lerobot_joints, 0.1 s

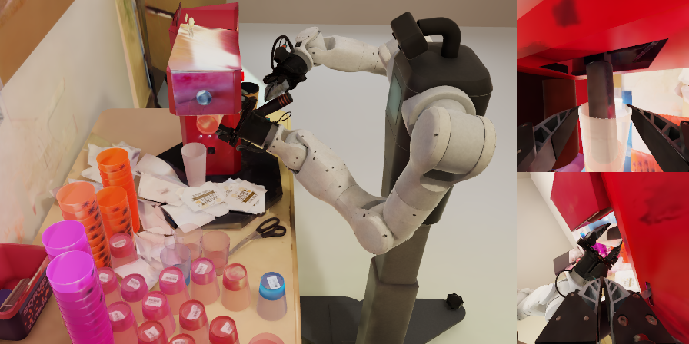R joints -126 -38 131 -116 62 35 55, 347 -247 295, 51 82 -24, 74 -57 -35, 0. L joints 76 -99 -39 -86 101 41 4, 492 -140 323, 91 -17 37, 38 1 -93, 71. Camera 325 980 965, 3 -80 -60, -100 -4 0
{"right_j1.pos": -125.8, "right_j2.pos": -38.2, "right_j3.pos": 131.4, "right_j4.pos": -116.5, "right_j5.pos": 61.7, "right_j6.pos": 35.1, "right_j7.pos": 55.5, "right_grip.pos": 0, "left_j1.pos": 76.4, "left_j2.pos": -98.6, "left_j3.pos": -38.9, "left_j4.pos": -85.9, "left_j5.pos": 101.0, "left_j6.pos": 40.9, "left_j7.pos": 4.4, "left_grip.pos": 89}

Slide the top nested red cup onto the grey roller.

{"right_j1.pos": -125.8, "right_j2.pos": -38.2, "right_j3.pos": 131.4, "right_j4.pos": -116.5, "right_j5.pos": 61.7, "right_j6.pos": 35.1, "right_j7.pos": 55.5, "right_grip.pos": 0, "left_j1.pos": 75.9, "left_j2.pos": -98.6, "left_j3.pos": -38.0, "left_j4.pos": -85.9, "left_j5.pos": 101.6, "left_j6.pos": 41.5, "left_j7.pos": 2.9, "left_grip.pos": 76}
